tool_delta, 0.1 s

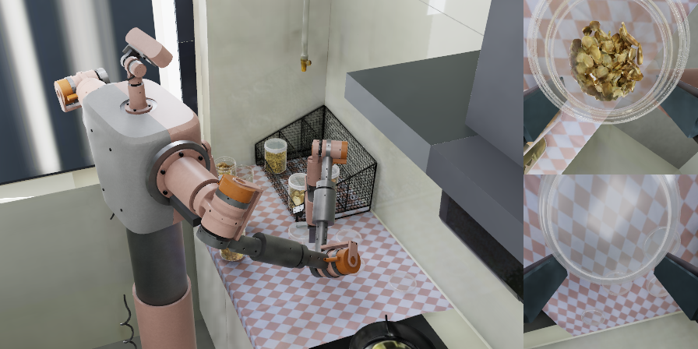R 152 1191 1441, 1 100 0, 0 0 100, 76. L -117 1249 1520, 20 97 -12, -51 0 -86, 77. Camera 1354, 0 56 83, 100 0 0

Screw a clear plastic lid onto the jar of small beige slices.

R500500500500500500494 L545471505505501482493
